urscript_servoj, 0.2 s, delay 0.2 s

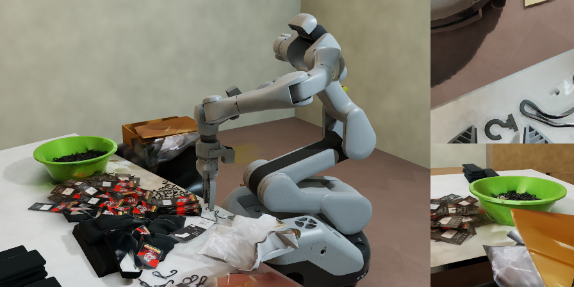R joints -127 2 8 -162 5 -16 6, 345 -256 170, 94 1 -35, 1 -100 1, 119. L joints -36 50 102 -85 23 -52 -64, 496 230 30, 0 0 -100, 1 100 0, 41. Camera 1026 1745 842, -32 -88 -34, -94 34 0
servoj([-2.2129, 0.0424, 0.1343, -2.8355, 0.0818, -0.2806, 0.0977]) # right
rq_move(2) # right
servoj([-0.6209, 0.8773, 1.7837, -1.4796, 0.3977, -0.9097, -1.1128]) # left
rq_move(169) # left

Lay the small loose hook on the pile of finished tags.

servoj([-0.6143, 0.8653, 1.7840, -1.4542, 0.4157, -0.9166, -1.0951]) # left
rq_move(166) # left
